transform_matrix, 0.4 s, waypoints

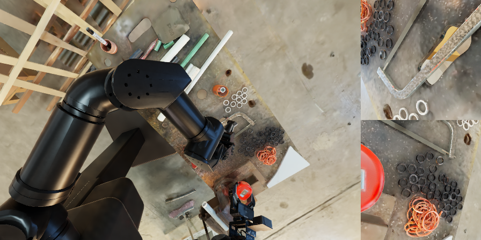R 449 -208 158, 43 33 -84, 62 -79 1, 82. L 486 55 133, 54 -25 -80, 42 91 0, 100. Camera 357 362 768, -9 -25 -96, 94 -35 0
right matrix: 0.659 0.616 0.432 0.449 0.519 -0.788 0.332 -0.208 0.545 0.005 -0.839 0.158; gripper: 0.082
left matrix: -0.729 0.420 0.540 0.486 0.339 0.907 -0.248 0.055 -0.595 0.002 -0.804 0.133; gripper: 0.100

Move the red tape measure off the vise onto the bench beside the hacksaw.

right matrix: 0.686 0.564 0.459 0.454 0.465 -0.826 0.320 -0.112 0.560 -0.006 -0.829 0.094; gripper: 0.060
left matrix: -0.729 0.420 0.541 0.486 0.338 0.907 -0.250 0.055 -0.596 0.001 -0.803 0.133
